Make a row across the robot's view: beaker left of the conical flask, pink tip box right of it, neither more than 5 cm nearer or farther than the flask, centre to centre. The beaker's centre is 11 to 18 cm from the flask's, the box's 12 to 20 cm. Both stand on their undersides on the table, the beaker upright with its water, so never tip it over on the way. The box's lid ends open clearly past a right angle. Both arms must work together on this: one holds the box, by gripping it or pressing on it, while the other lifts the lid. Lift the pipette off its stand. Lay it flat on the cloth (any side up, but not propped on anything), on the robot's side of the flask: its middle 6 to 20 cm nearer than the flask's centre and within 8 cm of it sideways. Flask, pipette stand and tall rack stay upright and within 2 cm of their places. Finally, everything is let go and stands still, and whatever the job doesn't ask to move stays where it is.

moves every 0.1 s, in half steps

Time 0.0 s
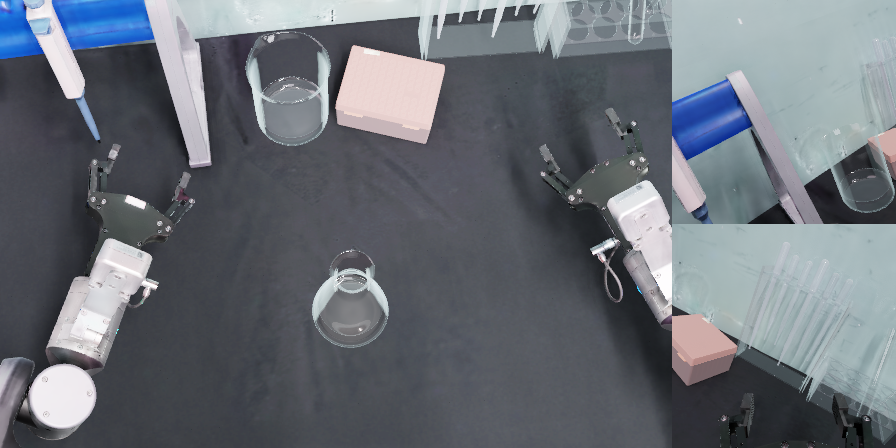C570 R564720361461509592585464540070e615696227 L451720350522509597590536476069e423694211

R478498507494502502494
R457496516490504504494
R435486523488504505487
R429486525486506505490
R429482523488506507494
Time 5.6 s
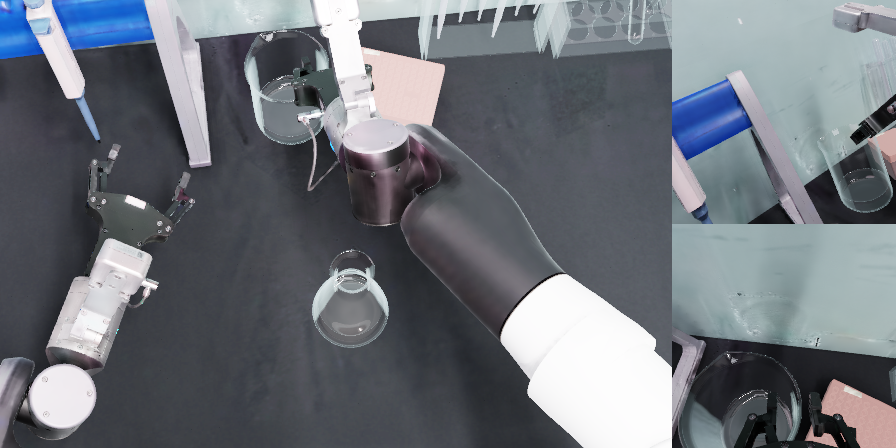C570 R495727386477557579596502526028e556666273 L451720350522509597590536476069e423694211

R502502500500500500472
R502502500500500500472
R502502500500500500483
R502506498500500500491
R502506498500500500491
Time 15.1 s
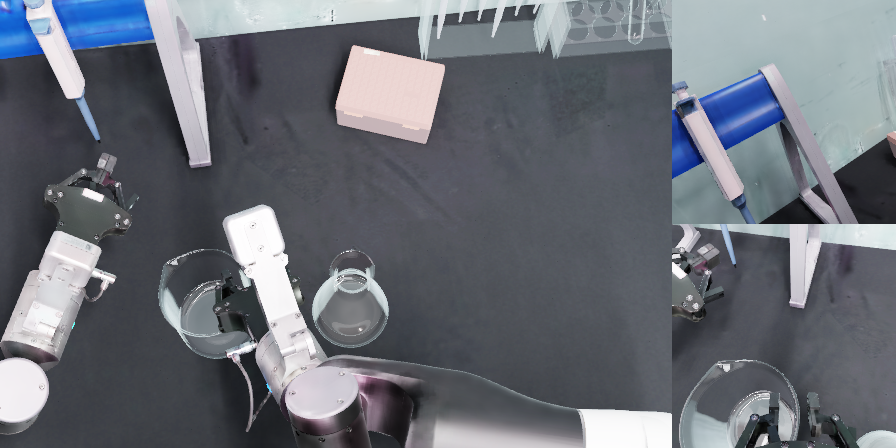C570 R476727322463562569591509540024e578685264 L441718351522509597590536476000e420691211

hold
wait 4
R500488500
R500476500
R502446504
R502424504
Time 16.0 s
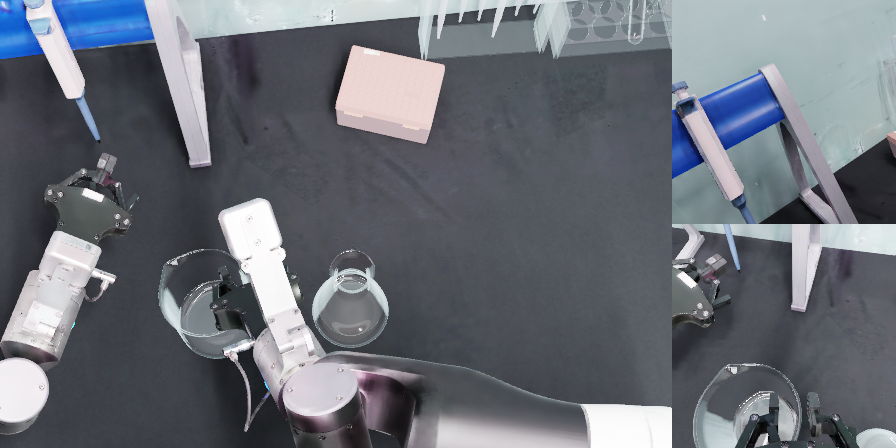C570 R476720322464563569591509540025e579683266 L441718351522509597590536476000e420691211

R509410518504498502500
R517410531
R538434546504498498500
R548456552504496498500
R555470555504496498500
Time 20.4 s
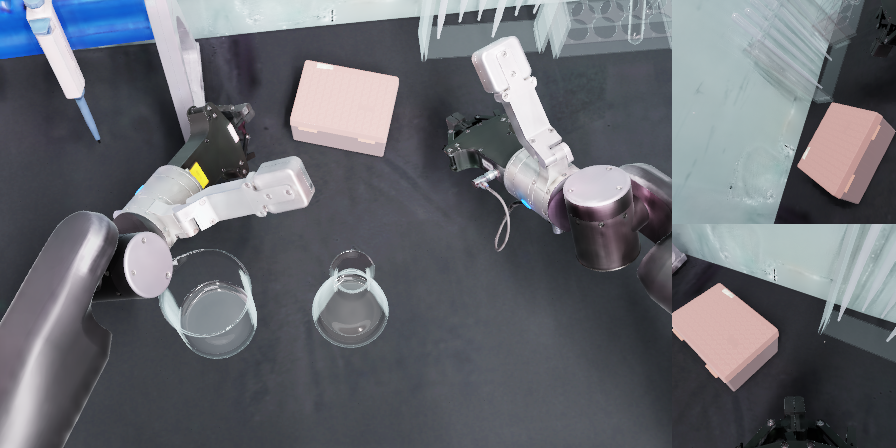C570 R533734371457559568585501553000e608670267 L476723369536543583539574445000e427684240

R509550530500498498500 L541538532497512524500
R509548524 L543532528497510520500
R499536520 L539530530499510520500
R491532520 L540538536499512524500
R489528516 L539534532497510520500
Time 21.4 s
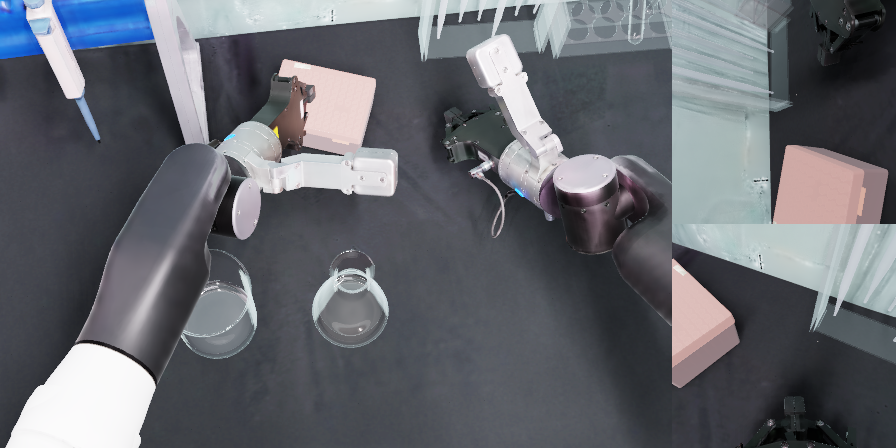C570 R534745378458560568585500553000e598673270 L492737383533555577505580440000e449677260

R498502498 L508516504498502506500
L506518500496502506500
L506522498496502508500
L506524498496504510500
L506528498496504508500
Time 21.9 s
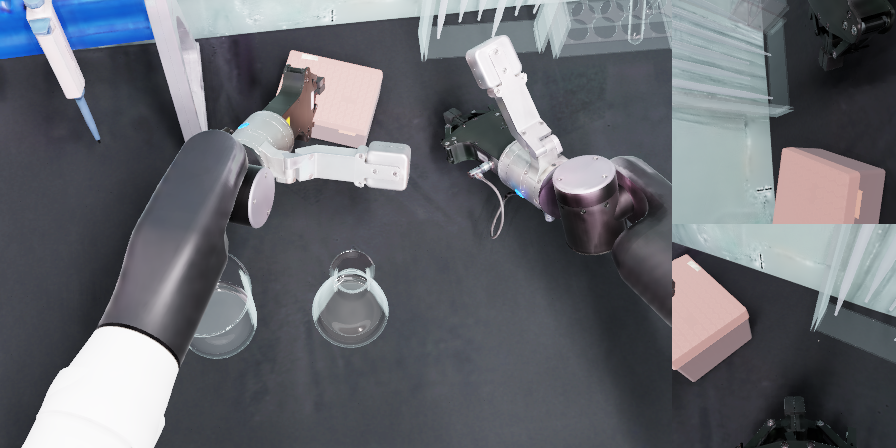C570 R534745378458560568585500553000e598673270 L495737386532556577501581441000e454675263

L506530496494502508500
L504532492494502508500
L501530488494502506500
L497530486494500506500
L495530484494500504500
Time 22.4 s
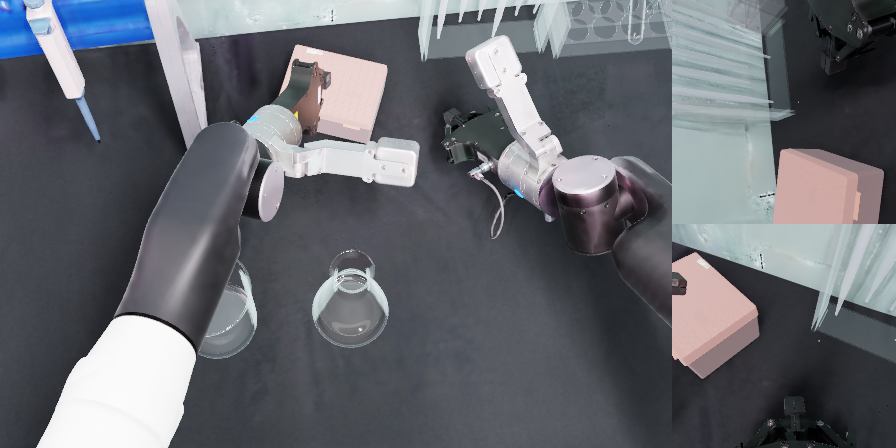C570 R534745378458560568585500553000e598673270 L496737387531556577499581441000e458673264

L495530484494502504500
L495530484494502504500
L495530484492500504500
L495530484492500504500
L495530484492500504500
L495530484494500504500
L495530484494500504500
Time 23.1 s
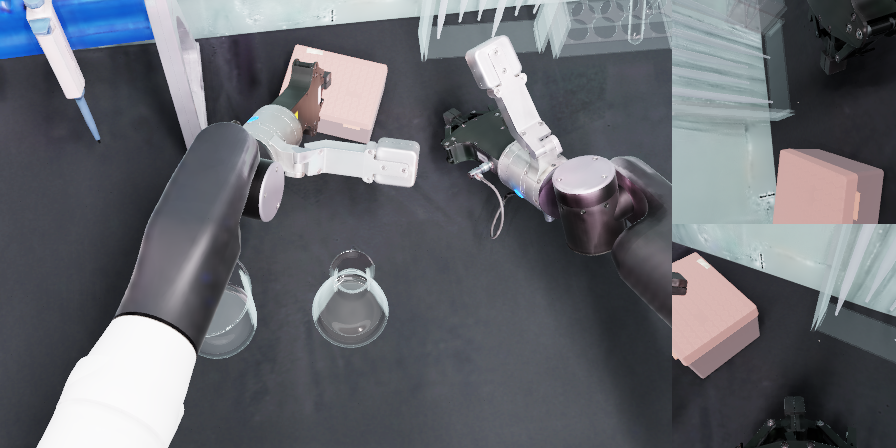C570 R534745378457560568585500553000e597673270 L496737387531556577498581441000e457673264

R486500499 L496510492492500504500
R472500499 L500490500492500504500
R462500498 L484478497
R464500500 L470468495
R468500500 L444480495502502500500
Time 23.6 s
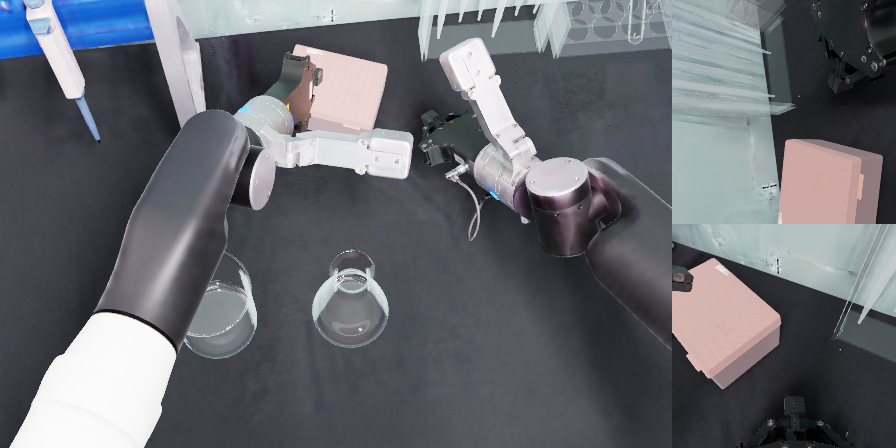C570 R526745377457560568584500554000e593673270 L493733386531559574496579439000e452672264

R474498501 L434494495
R478498501 L436502495500502500500
R488496503 L466500498
R486496503 L476510499
R484496503 L476518499
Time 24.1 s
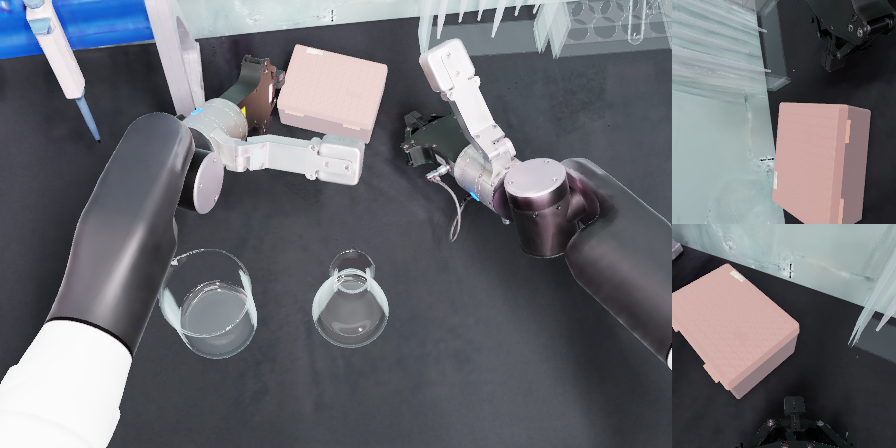C570 R522745377457560568584500553000e590674271 L483734385532559574495579439000e446672262

R478496501 L474520499
R488496503 L484514497
R492498504 L498512498
R492498504 L502514500
R490496502 L502518498
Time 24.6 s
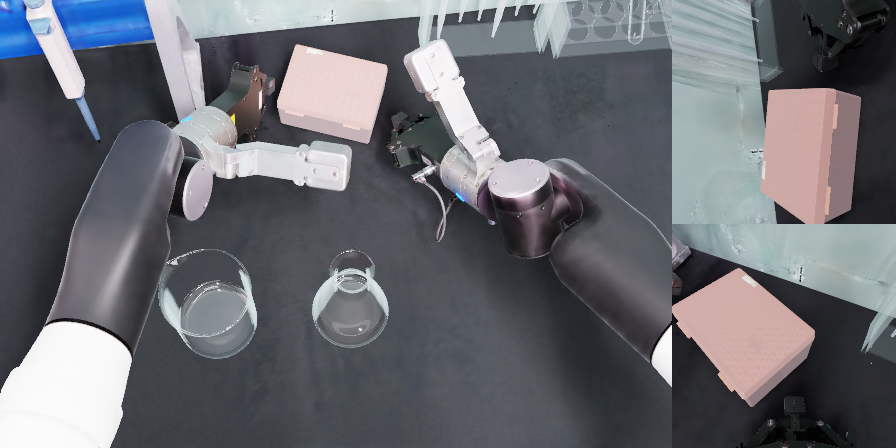C570 R518745377457560568584500554000e587674271 L480738385532559574496579439000e448673262

R490496502 L500516498
R492496504 L500516500
R490496504 L500518500
R494496504 L502510500
R498498502
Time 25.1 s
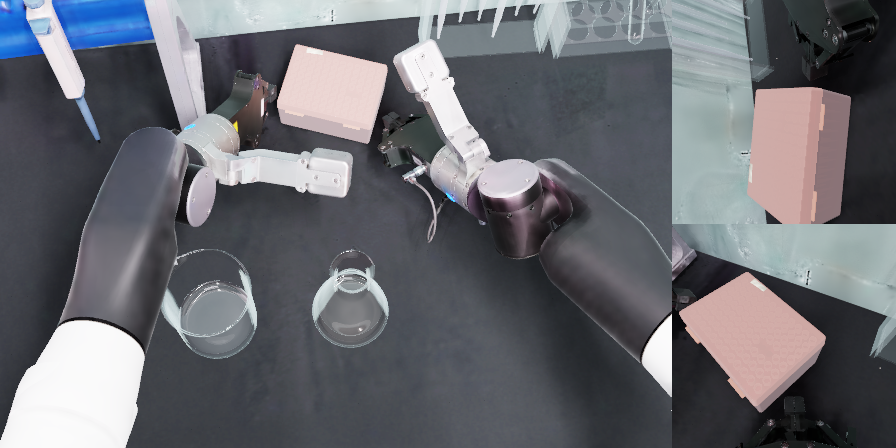C570 R515745377457560568584500554000e585674272 L480741385532559574496579439000e451673263

R502498504
R504498504
R502496502
R502496502
R502498502
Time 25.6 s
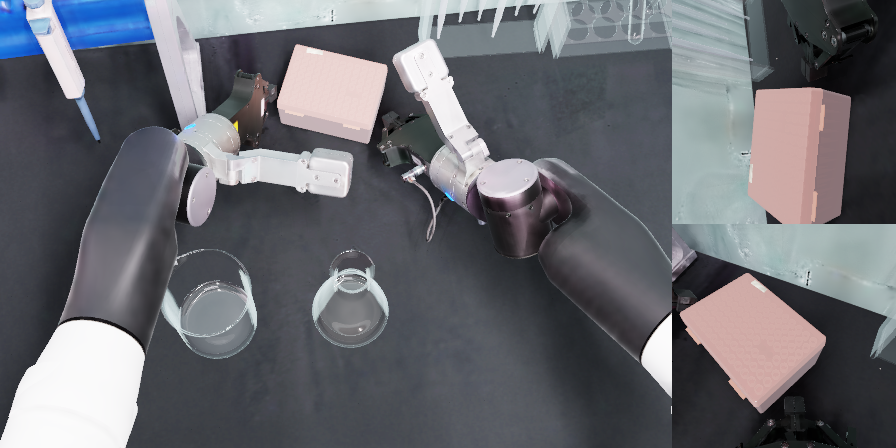C570 R515745377457560568584500554000e585674272 L480741385532559574496579439000e451673263

R504500502
hold
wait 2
R496498504498498500500 L504500500
R490498506 L510500500500502498500
R482496505 L514500499
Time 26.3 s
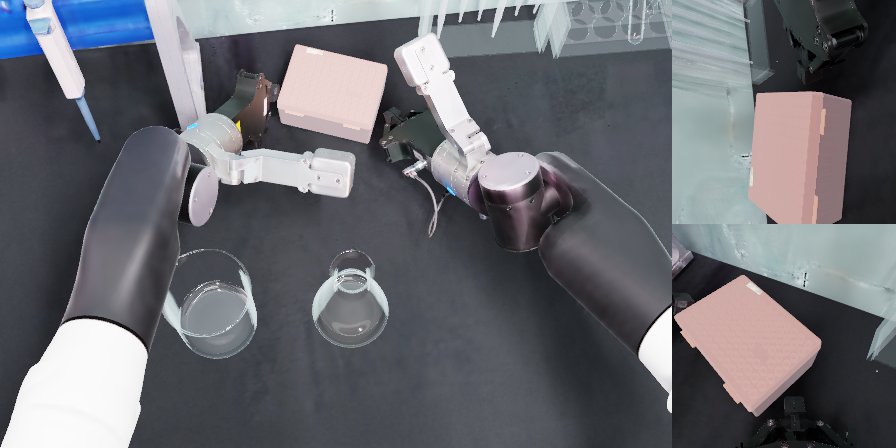C570 R515745378457560567584500554000e584673272 L481741385533559574496579439000e451673263

R478500501 L512500497
R486498497 L512500495
R494496494 L512500493498502500500
R505496482 L525500487496508502500
R513496473 L535498482494512502500
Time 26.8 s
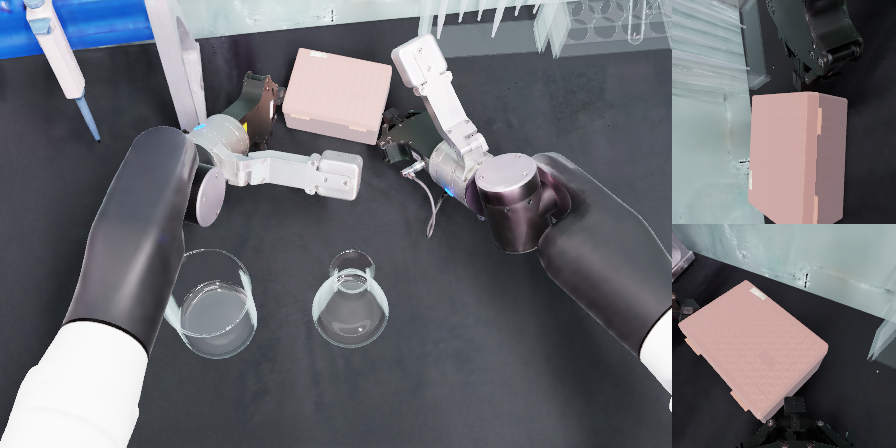C570 R516744377458561568585499553000e587673272 L484741383533561572493578438000e450673263

R526500459 L549496474492516504500
R534498452 L558496469490518504500
R541500446 L566496465490522504500
R541500442 L568494463490522506500
R526500457 L551494474494516504500
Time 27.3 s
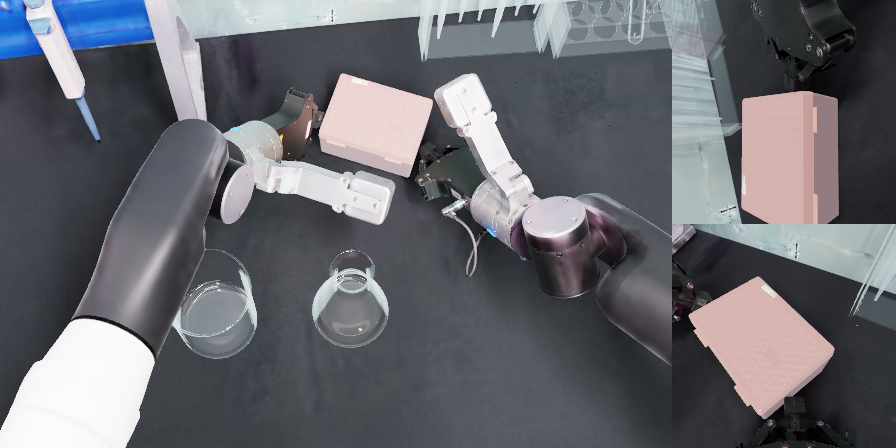C570 R527745366458561567584499554000e604674266 L496741376540569561480571433000e449672263

R528498459 L553494474494516504500
R536496452 L562498465490520506500
R532500461 L557494473494518504500
R530502459 L555494473494518504500
R532498451 L562498467492520506500
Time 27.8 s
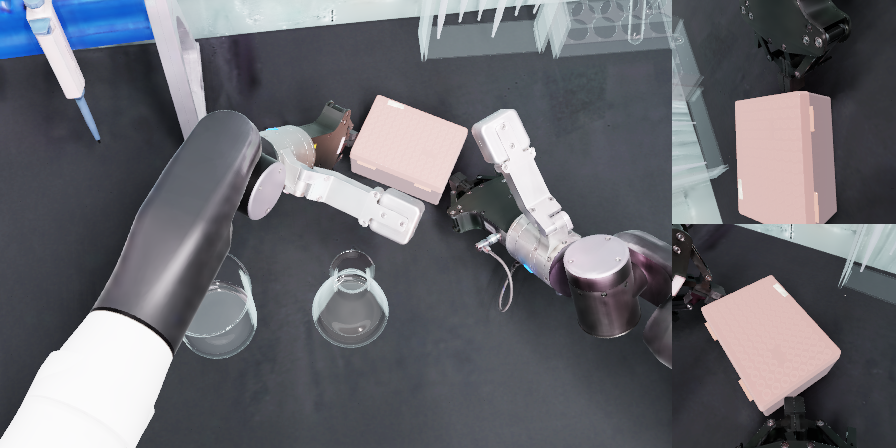C570 R536744356458561567584499554000e615673260 L506742369543575550467565431000e452671264

R538502454 L566498467492520506500
R532504459e538502464 L560498469494518506500
R517502469e523506473 L543500478496512502500
R509502478 L533500484496508500500
R505500484 L514500493498506500500
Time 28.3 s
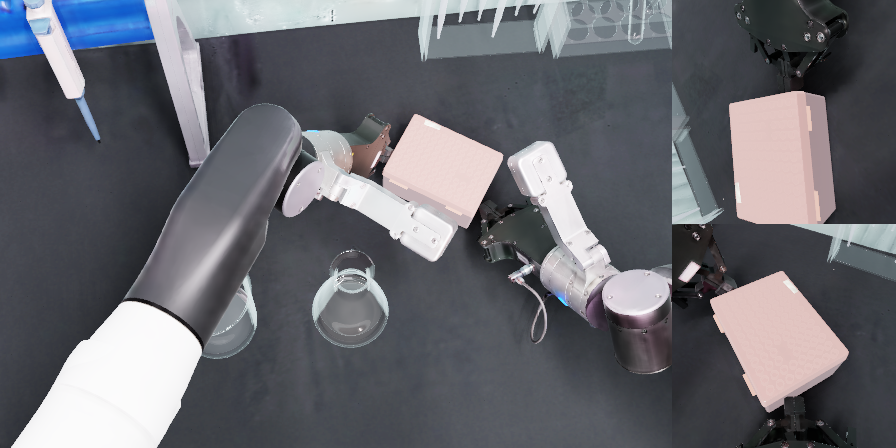C570 R543745348458561567584500554000e624672253 L515742364545579543458560432000e455669266

R507498486 L502500500
R509478486 L481484511500500498514
R513460489 L465470518500496496505
R508440496 L451464512503490486505
R502428502 L450466498505484476500
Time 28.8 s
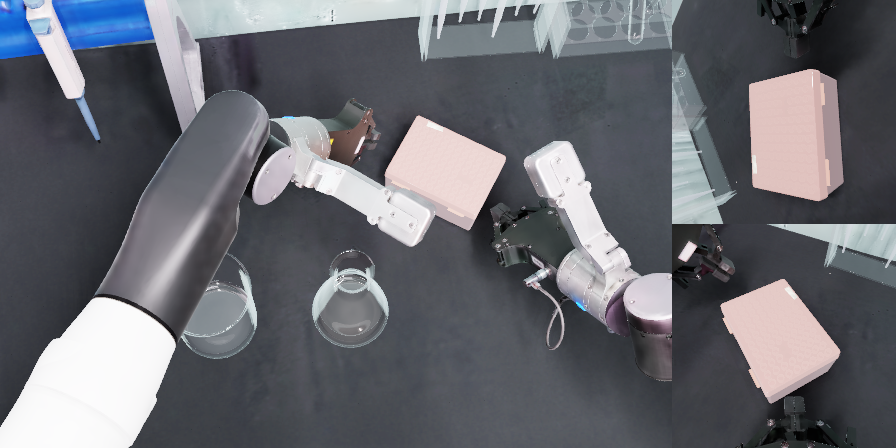C570 R545739345457561566584500554000e628669251 L511736367547576544462563432004e452668266

R489448514498498498514 L442470489505480472508
R479472521496496494507 L441470487505480470507
R469486527496492494508 L442466489507480470510
R465490528496492492500 L442466491507478470507
R467496528496492490509 L444466491507478470510
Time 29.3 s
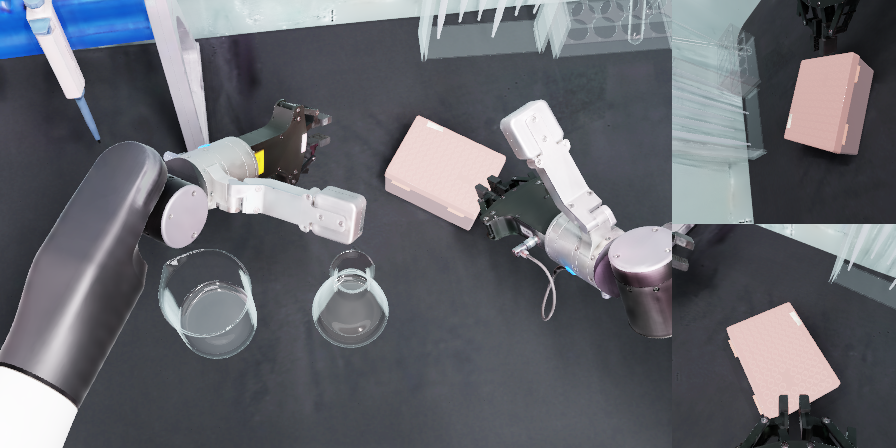C570 R541733350459567562582497558011e624667257 L495726365556557560496574433017e432676252

R463496526494492492507 L444468491507478470507
R465496526494492492510 L446470493507480470509
R463494528494492490507 L448470494507480470506
R463496528494490490510 L450472496507478470510
R463494528496490492507 L450476494507478470507
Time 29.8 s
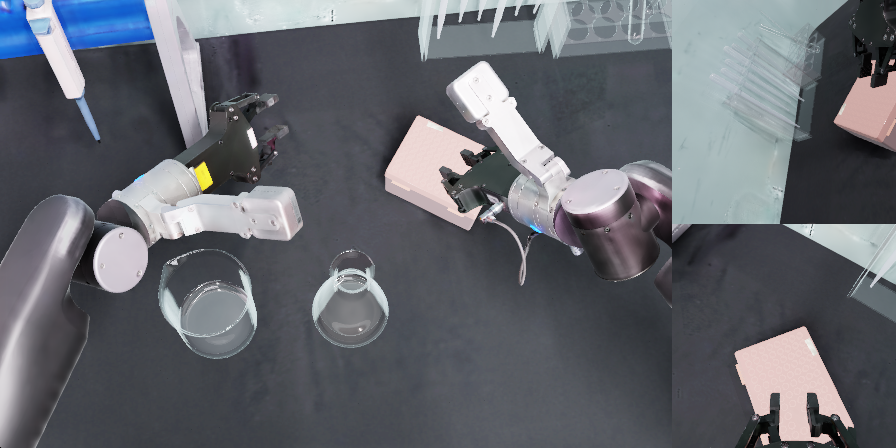C570 R533733357461574554577494564025e613665266 L483718364556536575530575441031e424681241

R467494526496492490510 L452478494507478470509e480512461
R465496526494492490507 L452480494507480470506e484512463
R463496526494492490510 L454482492507480472509
R465496526494492490507 L452484492507478472507
R463496526494492490506 L452486490507478470510
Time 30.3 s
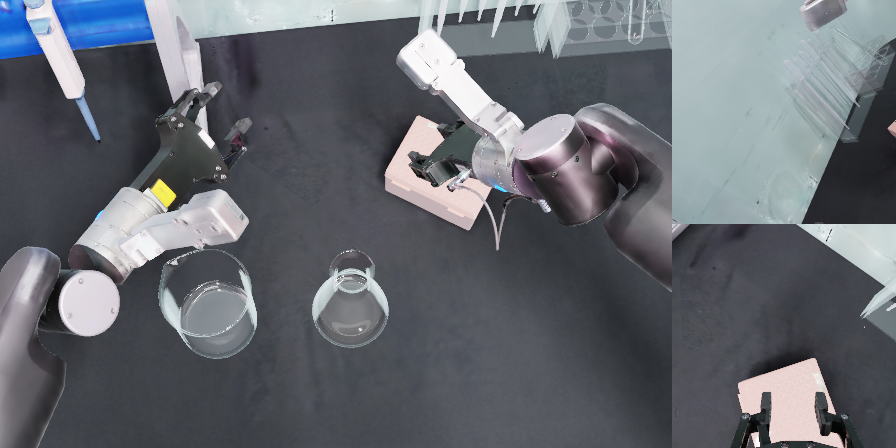C570 R526733363465581547572491569039e600661274 L471712364547516587559567456045e421685231

R465494528496492490500 L450488490505478470507
R465494526496492490500 L450490490505478470509
R467496526494492490500 L448488490507478470506
R465496526494492490500 L449492488507478472505
R465496526494492490500 L449490488505478472500
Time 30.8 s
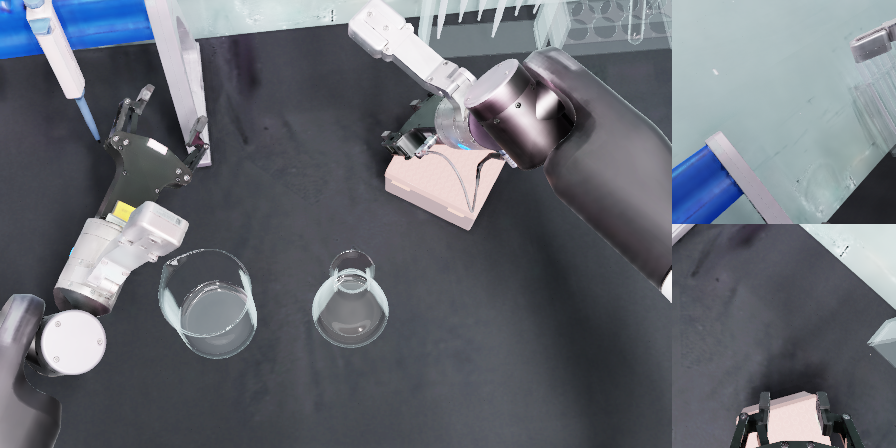C570 R518733370469586540566489574041e582656279 L457709361530500595582551474055e422690224

R467496524494492490500 L449490488505478470500
R469496527496492490500 L447488487507478470500
R477496515500496494500 L447490487505478470500
R488496503 L444488489505478470500
L446484491505478470500
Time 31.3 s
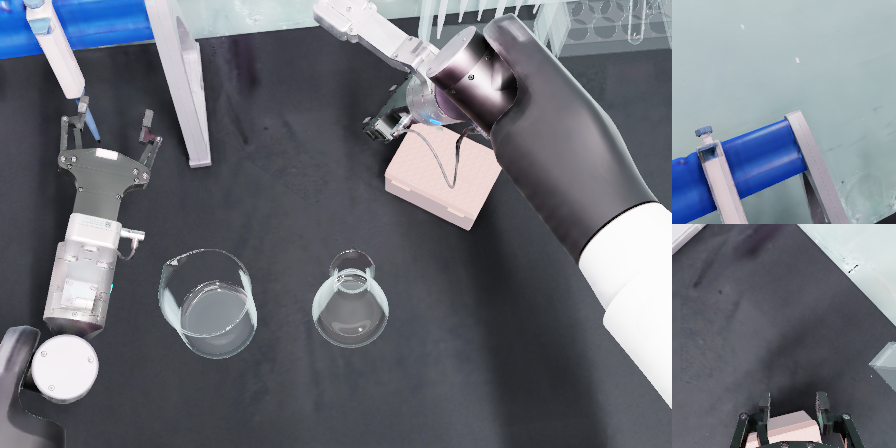C570 R514732374472588538562486577041e565653279 L443706359508490599596527495056e425694218

L452486494505480474500
L468488495505486482500
L474488499505490484500
L476486501503490484500
L476488501503490486500
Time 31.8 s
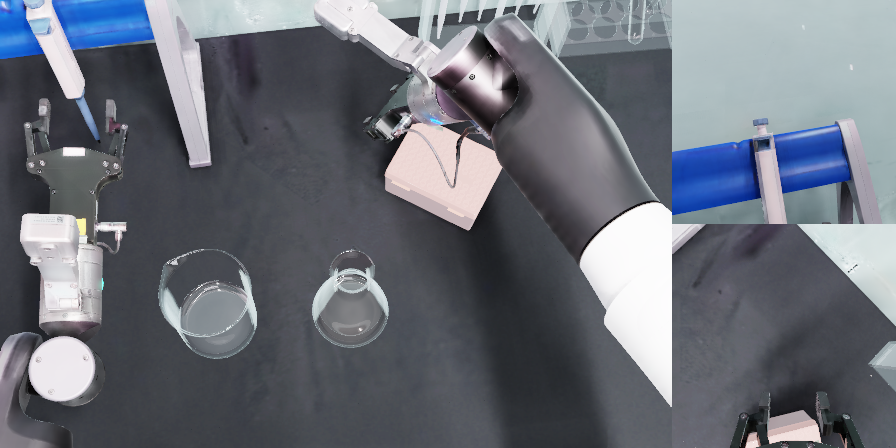C570 R514732373472588538562487577041e565653279 L435704359494487599599512507056e428696217

L482488501503492488500
L486490501502492490500
L488490501502494490500
L488490503502494490500
L486488503502494490500
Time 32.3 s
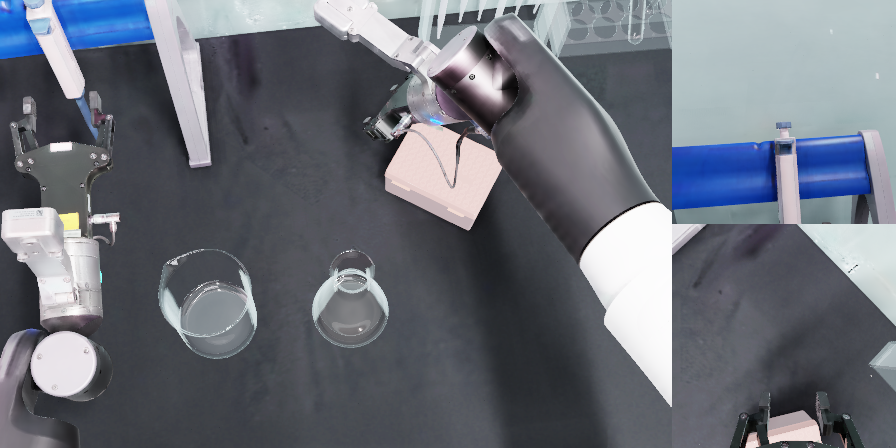C570 R514732373472588538562487577041e565653279 L431702359487486598599503513056e430697217

L490490504502496492500
L494492502
L496494502
L496496500
L496496500
L496498500
L496498500
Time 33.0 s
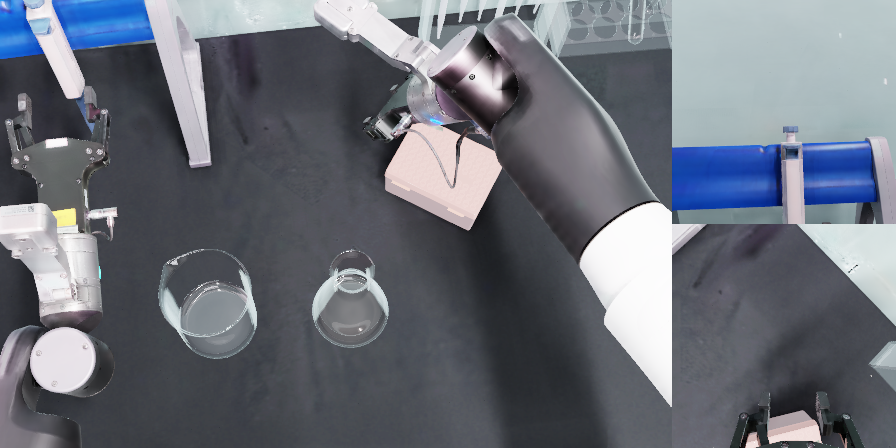C570 R514732373472588538562487577041e565653279 L431701360486486598599500515056e431697218

hold
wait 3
R494522498504494500500 L501500522
R490546496510488500500 L502500544500498500500
R496560490508486498500 L504498550
R505560486506486496500 L504498546
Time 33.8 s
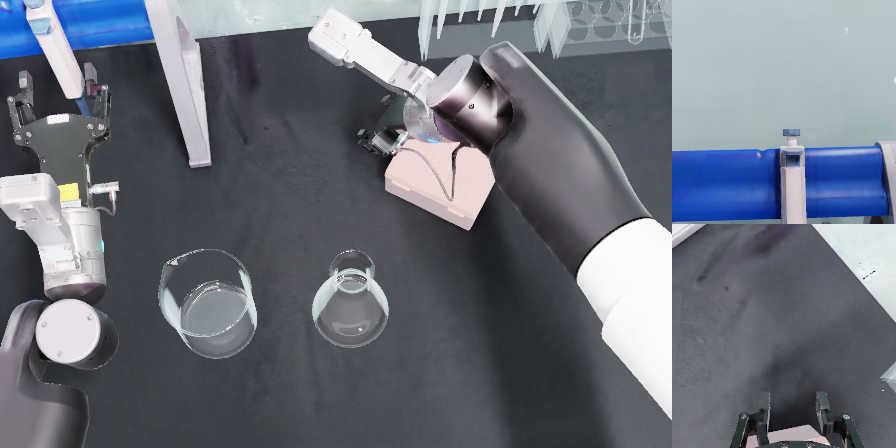C570 R512740373469586541556482581041e566657279 L430701367484486598599500516056e434697225

R517536485498492492500 L498500540
R527518481490498490500 L498498534
R538502492490512496500 L501500520500500502492
R544498498492524500500 L504500506500500502492
R552498494492530504500 L504502500498500500460
